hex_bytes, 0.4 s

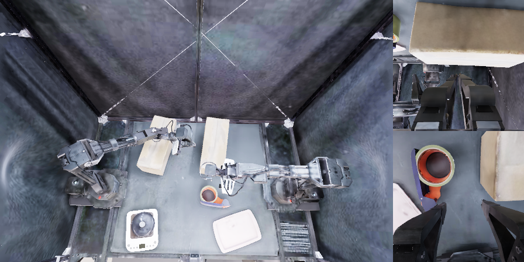R 140 970 200, -19 98 3, 15 0 99, 48. L 3 955 376, 86 51 -5, 6 1 100, 0. Camera 1143, 2 90 43, 100 -2 0

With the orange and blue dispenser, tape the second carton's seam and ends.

9095969067F46E780549C800800800800800800FFF
